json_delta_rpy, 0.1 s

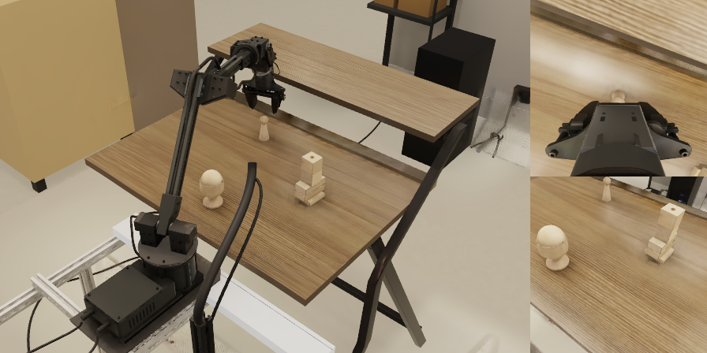R 447 164 92, 19 7 -98, 33 -95 -1, 44. Camera -478 -615 792, 61 52 -60, 64 -77 0

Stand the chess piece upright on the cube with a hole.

{"arm": {"position": {"x": -1.0, "y": -0.6, "z": -2.0}, "rotation": {"roll": -0.1, "pitch": 0.3, "yaw": 0.0}, "grip": 0.84}}
